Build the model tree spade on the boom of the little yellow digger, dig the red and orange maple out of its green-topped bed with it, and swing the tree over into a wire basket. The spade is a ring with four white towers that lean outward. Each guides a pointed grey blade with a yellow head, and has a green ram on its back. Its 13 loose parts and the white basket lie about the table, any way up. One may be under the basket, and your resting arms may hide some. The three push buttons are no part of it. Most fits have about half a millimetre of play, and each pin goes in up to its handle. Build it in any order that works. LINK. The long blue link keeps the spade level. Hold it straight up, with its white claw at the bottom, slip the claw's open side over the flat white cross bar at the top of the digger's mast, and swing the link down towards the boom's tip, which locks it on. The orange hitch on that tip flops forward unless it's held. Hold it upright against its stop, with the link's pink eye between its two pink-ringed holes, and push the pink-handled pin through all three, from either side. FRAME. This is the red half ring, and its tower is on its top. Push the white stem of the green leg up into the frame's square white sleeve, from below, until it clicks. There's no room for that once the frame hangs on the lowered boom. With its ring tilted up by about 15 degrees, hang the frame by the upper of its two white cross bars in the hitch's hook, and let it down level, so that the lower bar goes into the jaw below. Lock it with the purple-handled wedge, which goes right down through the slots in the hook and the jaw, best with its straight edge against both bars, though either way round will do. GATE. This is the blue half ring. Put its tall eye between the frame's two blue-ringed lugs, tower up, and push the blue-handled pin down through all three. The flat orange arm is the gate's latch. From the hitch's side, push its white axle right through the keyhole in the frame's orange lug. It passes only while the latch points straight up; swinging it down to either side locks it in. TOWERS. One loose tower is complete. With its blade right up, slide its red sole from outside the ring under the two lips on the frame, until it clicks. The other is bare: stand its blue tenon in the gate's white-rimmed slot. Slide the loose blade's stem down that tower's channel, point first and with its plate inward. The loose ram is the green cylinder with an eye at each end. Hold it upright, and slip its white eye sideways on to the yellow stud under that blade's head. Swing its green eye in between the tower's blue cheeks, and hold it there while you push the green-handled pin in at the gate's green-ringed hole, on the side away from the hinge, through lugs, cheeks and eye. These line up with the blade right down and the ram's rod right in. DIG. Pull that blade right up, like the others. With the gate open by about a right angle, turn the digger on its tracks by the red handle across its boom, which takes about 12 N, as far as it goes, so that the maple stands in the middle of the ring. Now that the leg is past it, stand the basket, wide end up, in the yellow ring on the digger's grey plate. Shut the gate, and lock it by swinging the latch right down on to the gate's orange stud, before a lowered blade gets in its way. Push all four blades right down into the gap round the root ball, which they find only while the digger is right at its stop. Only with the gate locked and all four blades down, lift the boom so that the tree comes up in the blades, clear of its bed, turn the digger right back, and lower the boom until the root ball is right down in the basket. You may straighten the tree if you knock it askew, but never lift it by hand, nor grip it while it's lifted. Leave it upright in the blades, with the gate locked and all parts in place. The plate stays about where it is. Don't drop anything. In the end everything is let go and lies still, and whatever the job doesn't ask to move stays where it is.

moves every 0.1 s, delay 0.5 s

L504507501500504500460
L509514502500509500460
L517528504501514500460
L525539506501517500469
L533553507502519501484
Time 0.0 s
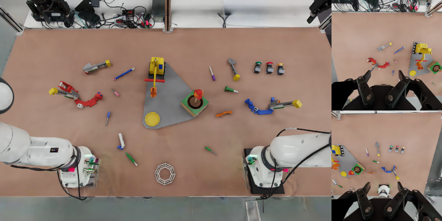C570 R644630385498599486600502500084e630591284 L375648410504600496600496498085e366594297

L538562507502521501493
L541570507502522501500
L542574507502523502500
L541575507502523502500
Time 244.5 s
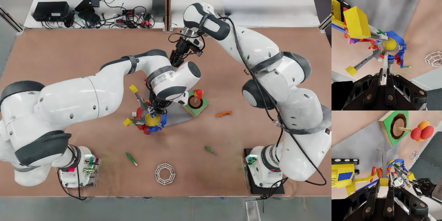C570 R495709384448565445520447418027e585627321 L476709323445583494549526417013e414607279

R510488490496505499490 L521490496501495493490
R508489493497504499490 L521494496500497493490
R508491494497503499490 L521492495500498493490
R507491494497503499490 L521488496500498493490
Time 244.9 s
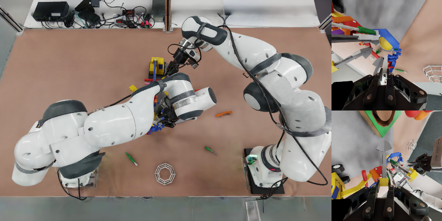C570 R492714375442559444510437423027e584624318 L479721314435576496552541426013e428618273

R506492494498502499490 L521484496500498493490
R505494496 L522481496500498492490
R504496498 L522480496500498492490
R504499500 L522480496500498492490
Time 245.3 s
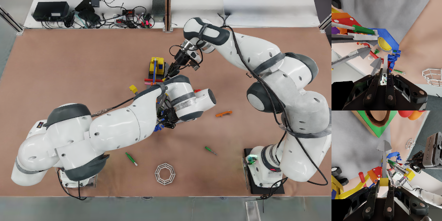C570 R493713374441558444509436424027e585622316 L479724314435575495554542427013e430621272

R503502502 L520481497500499493490
R502503502 L515484498500500495490
R501503502 L511487499500500496490
R500503501 L506491501
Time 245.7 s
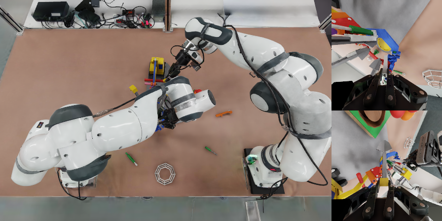C570 R493711372440557445507435425027e586620315 L480725314435575494555542427013e430621271

R500503501 L502496503
R499502502 L498500502
R499502502 L495505500
R499501502 L495507499
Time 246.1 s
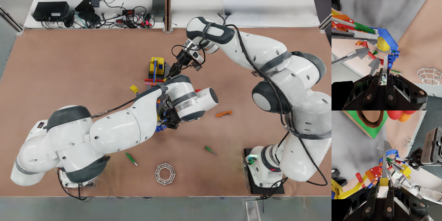C570 R494710372439557445506434425027e587619315 L484721312439579494557539428013e430621270

R498501502 L495507499
R498501502 L496506499
R498501502 L498505499
R499502502 L500503500
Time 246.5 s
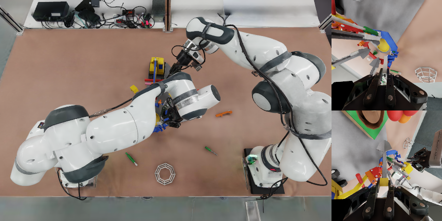C570 R495711372440557444507434425027e587619315 L486719313441580494559538428013e429620270

R499502501 L502502500
R499502501 L502501501
hold
hold
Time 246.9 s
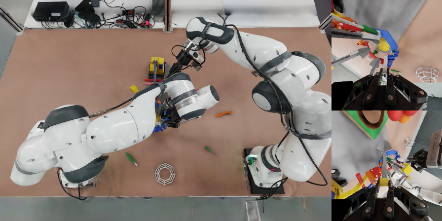C570 R494710372440558445507435425027e587619315 L484720313440579493558538428013e429620270

hold
hold
hold
L502497500500502500490
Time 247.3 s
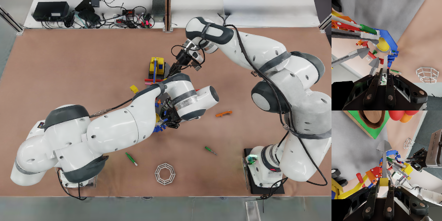C570 R494711372440558445507435425027e587619315 L485720313440580493558538428013e429620271

L504494500500504500490
L505493500500506501490
L506493500500507501490
L506495501500508501490
L504496503501509502490
L502500505501508503490
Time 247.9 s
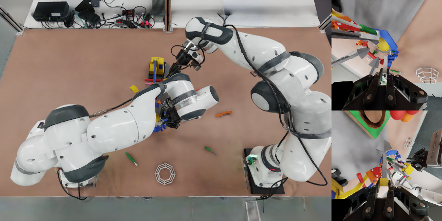C570 R494711372440558445507435424027e587619316 L485720313440580493558538428013e429620271

L500502506502507503490
L498502507502506503490
L498500507502505503490
L498498508502505502490e503504493
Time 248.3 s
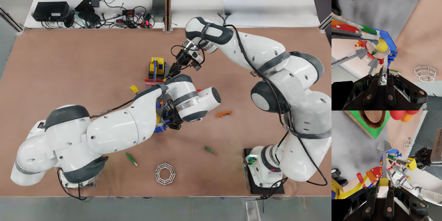C570 R494711372440558445507435424027e587619316 L487720311441581494556536426013e429620270

L498497507502505502490
L498497507502504502490
L498497507502504502490
L498497507502503502490
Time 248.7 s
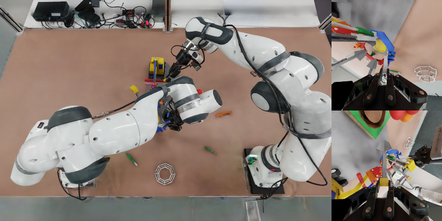C570 R494711372440558445507435425027e587619316 L488721310440580495554536424013e430621270

L498497506502503502490
L498497503
L498497501
L498497500
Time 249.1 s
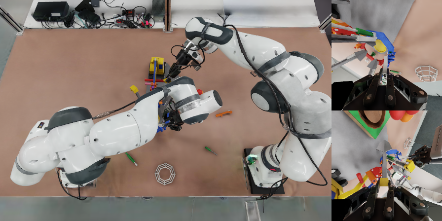C570 R494711372440558444507435425027e587619316 L488721311440580496553536423013e430622269

L498498500
L498499500
hold
hold
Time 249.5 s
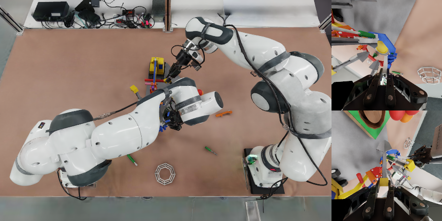C570 R494711372440558444507435425027e587619316 L488721312439579500550539423013e431623268

hold
L500500498
L500500498499502499490
L500500497499503499490
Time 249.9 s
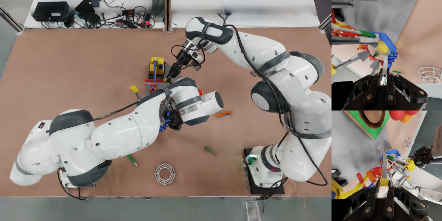C570 R494711372440558444507435425027e587619316 L487721313439579500550539423013e431623268

L500500496499504499490
L501500495500504499490
L501500495500504499490
L501501496500503498490
L500501497
L500501498
hold
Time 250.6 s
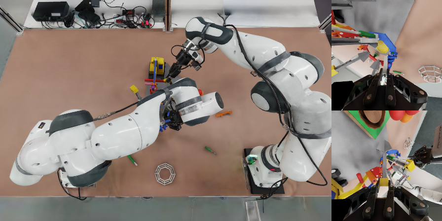C570 R494711372440558444507435425027e587619316 L488720312438579501548539421013e431623268

L499501498
L499500497
L499499497
L499499498
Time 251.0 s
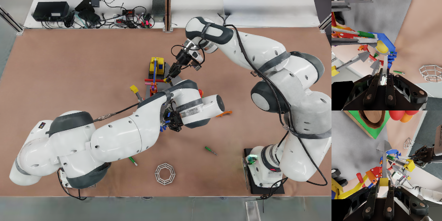C570 R494711372440558444507435425027e587619315 L488720312438579503546539420013e431622267

hold
hold
hold
hold
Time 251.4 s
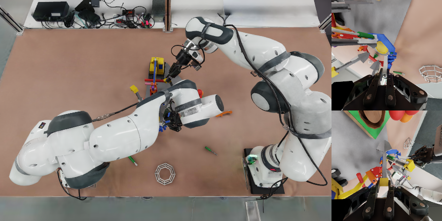C570 R494711372440558444507435425027e587619315 L488721312440580503546538420013e430621267

hold
hold
hold
hold
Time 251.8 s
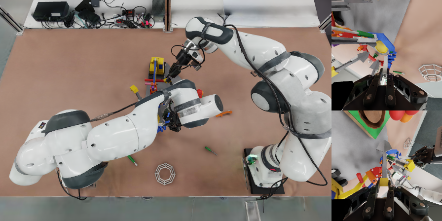C570 R494711372440558444507435425027e587619315 L487720311440580502546537420013e429621267

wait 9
L501503500
L502505500
L502507500
L502508500
L502506499
L502504499
L502502498
L502500498
L502500498
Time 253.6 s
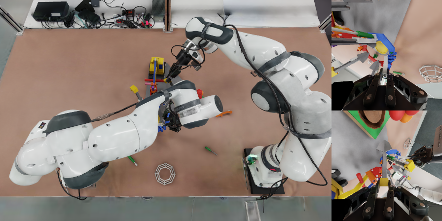C570 R494711372440558444507435425027e587619315 L487722312440580503546538420013e430621267

L502500498
L502500498
L502500498
L502500498
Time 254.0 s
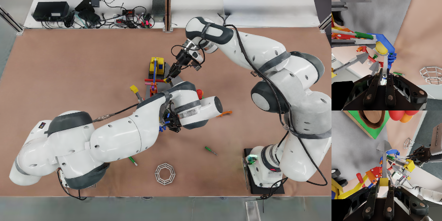C570 R494711372440558444507434425027e587619315 L488723312440580503546538420013e430622267

L501500499
L501500499
hold
L501499498
L501499498
L501499498
L501500498
L501500498
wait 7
L500500499501501501490
L499500499501502501490
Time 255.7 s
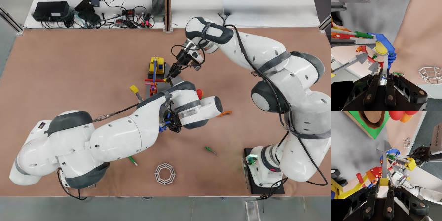C570 R494711372440558444507434425027e587619315 L488723311440580503546538420013e430622267

L499501499501503501490
L499501498501504500490
L499502498502504500490
L499503498502505500490
L499505498502504500490
L498506498502504500490
L498506499501504500490
L498506499501504500490
L498506499501504500490
L498506499501504500490
L497506499501504500490
L498506500501503500490
L498505500
L498504501
L498504501
L498504501
L498502501500503500490
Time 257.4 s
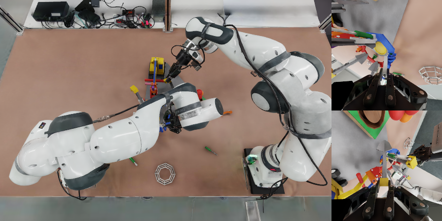C570 R494711372440558444507434425027e587619315 L488723310440580505544539419013e430622266

L499500500500504500490
L499499499501505500490
L500498498500505500490
L500498499500505500490
L499499500500504500490
L498499501
L498499501
L498499501
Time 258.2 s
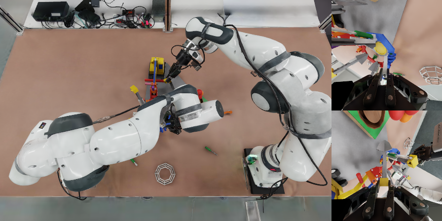C570 R494711372440558444507434425027e587619315 L489723310440579507543540419013e430622265

L498499502
L498499502
L498499502
L498498502
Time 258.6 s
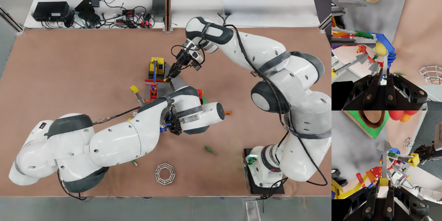C570 R494711372440558444507434425027e587619315 L489723309440579508541540418013e430622264

L498498502
L498498502
L499499502
L499499502
L499498502
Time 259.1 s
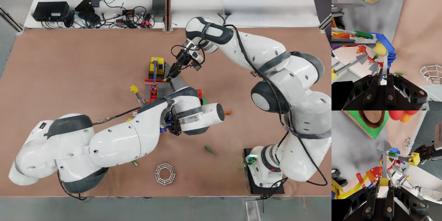C570 R494711372440558444507434425027e587619315 L489723309440579509540539417013e430622264

L499498502
L499499501
hold
hold
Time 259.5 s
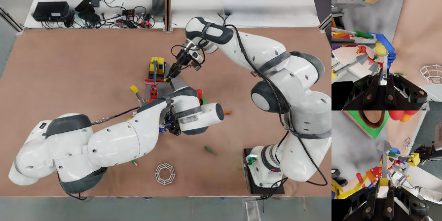C570 R494711372440558444507434425027e587619315 L488723309440580509540539417013e429621264

hold
hold
L499501501
L499503500499501500490
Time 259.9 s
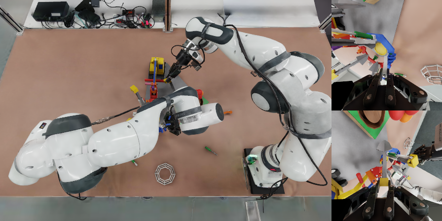C570 R494711372440558444507435425027e587619315 L488723310440580509540539417013e429621264

L499504500
L498506500
L498506500499501500490
L497506499
L497505499
L497504498
L496504498
L496504497
L495504497
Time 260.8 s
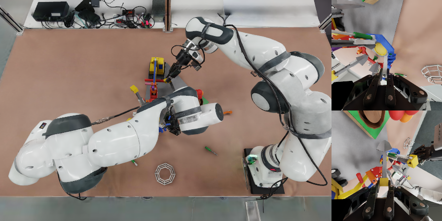C570 R494711372440558444507435425027e587619315 L488724310440580509539539416013e429621264

L494503497
L494503497
L495503497e500501495
L495503497e500501495
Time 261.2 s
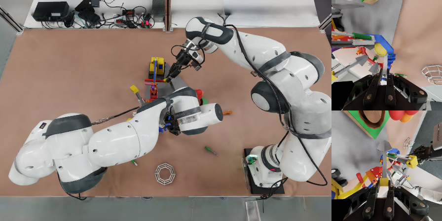C570 R494711372440558444507435425027e587619315 L488725310441580509539539416013e429621264

L495503497
L495503497
L495502498
L496502498
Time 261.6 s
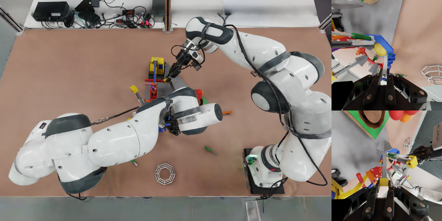C570 R494711372440558444507435425027e587619315 L488725310441580509539538416013e429621264

L497502498
L498502498
L500502498
L501502498
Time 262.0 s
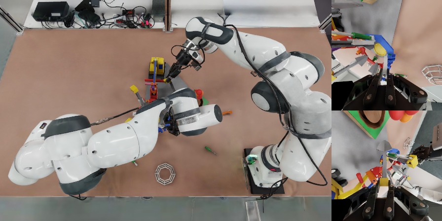C570 R494711372440558444507435425027e587619315 L488725309441580510538539416013e429621263

L501502498
L502501498
L502500499
L502500499
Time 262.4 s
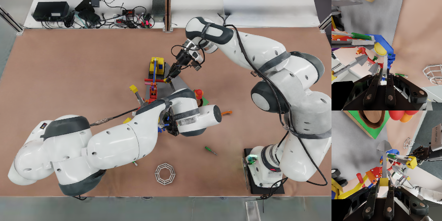C570 R494711372440558444507435425027e587619315 L486725310440579510538539416013e429620263

L502500499
L502500499
L502500499
L502500499
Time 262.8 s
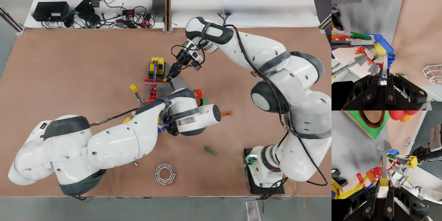C570 R494711372440558444507435425027e587619315 L486725309440580509539538416013e429620263

L502500499
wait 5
L501500500500501501514
L501500500500501501513
L501500500500500501513
L501500502
L502499503
L503499504
L502498504
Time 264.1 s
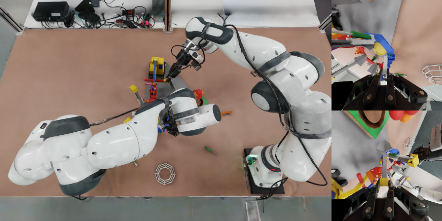C570 R494711372440558444507435425027e587619315 L486725309440580509539538416022e429620263

L501499504
L500499503
L499500502
hold
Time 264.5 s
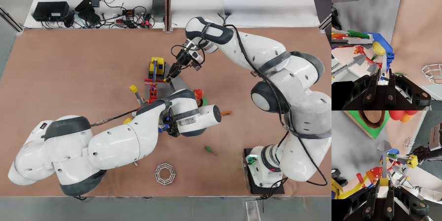C570 R494711372440558444507435425027e587619315 L486726308440579509538538416026e429621263

hold
hold
hold
hold
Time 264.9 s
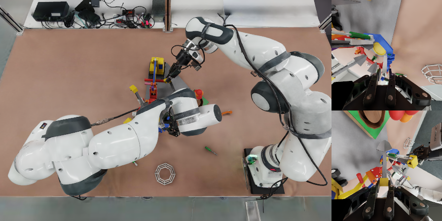C570 R494711372440558444507435425027e587619315 L487725309440580508539538416026e429621263

L505493499
L509487499
L515479498
L520475499
R498495497501496501490 L520475498500504500515
R496490494503492503490 L518478497499507500515
R492481489506483505490 L507486490496514501514
R489473484508476506490 L497492484494520502500
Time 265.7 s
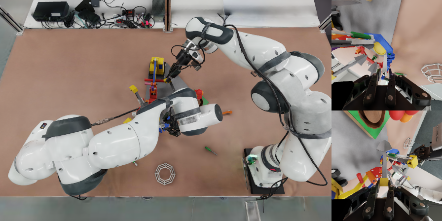C570 R494711372440558444507435425027e587619315 L488723308440579508538538416026e430621263

R488466477512468508490 L479501473493527502500
R488465473514462510490 L464507462491532502500
R489467468515458512490 L449515452490536500500
R490470465515455512490 L437520445488537500500e434443481
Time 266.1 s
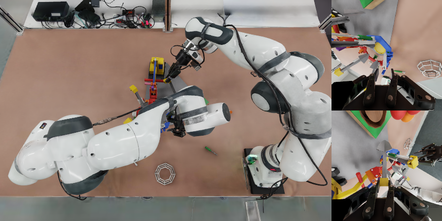C570 R493710371441557443513437423027e587619315 L493716306441580509535536413041e430622263

R492474464515453513490 L429524444487537499500e429444489
R493477463514453513490 L425528446486537500500
R495479462513453514490 L425532451486537500500
R497480461512453514490 L426535454486537499500
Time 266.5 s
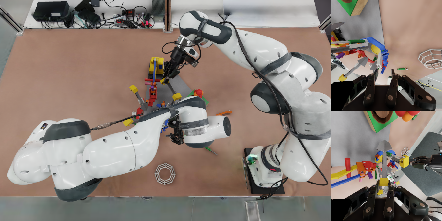C570 R490699363452559435540449424027e585620314 L491718299441579518512530406041e426619259

R499481459512452514490 L431537458486535499500
R500481458511452513490 L435537461486534499500
R501481455510452513490 L445534469488531499500
R503482453509452513490 L454531476489528499500e470486506
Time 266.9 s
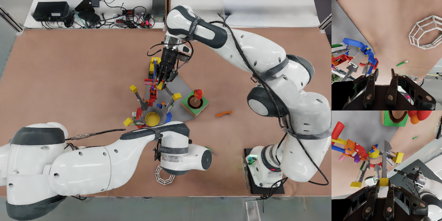C570 R486687347477565427581471449027e581622313 L472727280448580530473518405041e411606253

R505485449508456512490 L466525485491523498500e478490503
R508487446507459510490 L475521491493519498500
R514493448505469507490 L483512495495513498500
R520496452504478504490 L489506498496508498500
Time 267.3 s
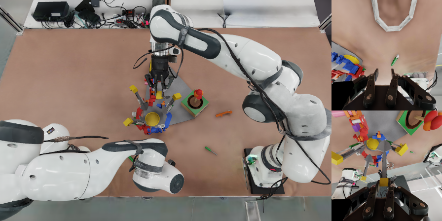C570 R485680330501571429599490492027e576624309 L455739269457583535444506417041e400600254

R527507463502488501490 L493501500497505498500
R532518473502494500490 L495499500497504498500
R534528485 L495499500498504498500
R534535492 L495499499498504498500
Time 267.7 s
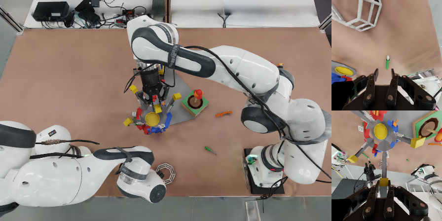C570 R483676312520577439594502534027e573622301 L447747265463585537430501428041e397598253

R528533496 L494499498498503498500
R522529498 L494499498
R516522499 L496499498
R511518499503499500490
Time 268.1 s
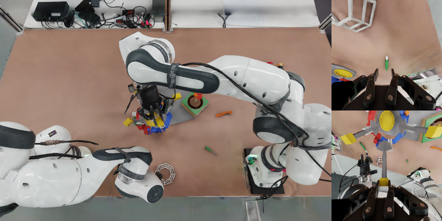C570 R487679300525577442590504544027e576615294 L447747266464586537429500430041e396598253

R508511501503499500490
R507505503503499500490 L502501501
R506501505503499500490 L502502501
R505499506503499500490 L502502501
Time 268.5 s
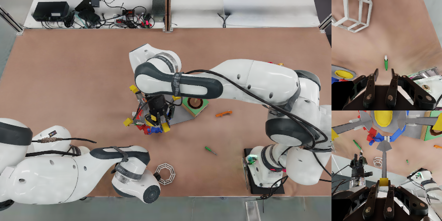C570 R493689297525577441590504543027e580610291 L445747265466587536427500432041e394597255

R504498506503499500490 L502502501
R504499506503499500490 L502502501
R504499505 L502502501
R503499503 L502502501
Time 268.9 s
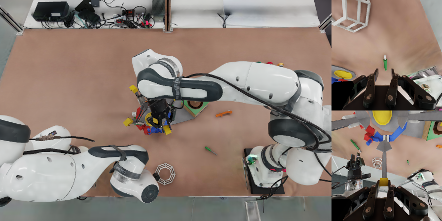C570 R494692296525577441590504543027e581609291 L445747265466587535427499432041e393596256

R502500502 L502502501
L502502501
L502501501
L502500500
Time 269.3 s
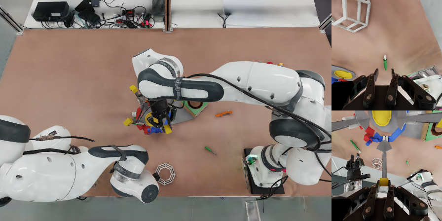C570 R494691297525578443590503544027e581609291 L445747265466587535427499432041e393596256

hold
hold
hold
hold
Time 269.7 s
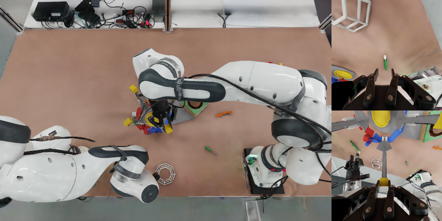C570 R495691297525578443590503544027e582608291 L445747265466587536427500432041e394597255

hold
hold
R499502500 L496506502
R498503500 L494512504
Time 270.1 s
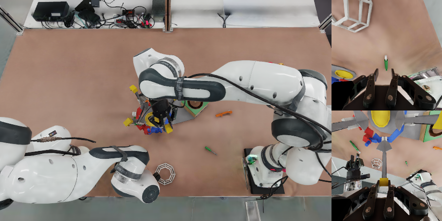C570 R495691297525578443590503544027e582608291 L446747265467587536427500432041e394597254

R498505500 L491520507
R498506499 L489526509
R499506499 L489523507
R499507499 L489522507
R498506499 L490519504498498501500
R498506500 L491517503497498501500e507506490
R498505500 L491516501496498501500
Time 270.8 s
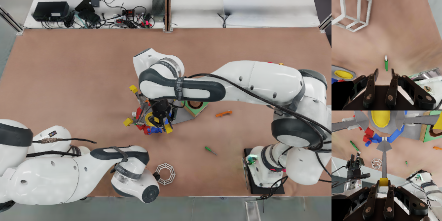C570 R495692297525578443590503544027e582608291 L445750267467587537427501432041e396598253

R498505500 L492513499496498501500
R498505500 L492512499496499501500
R498504500 L492511499495500501500
R498504500 L491512499495500501500
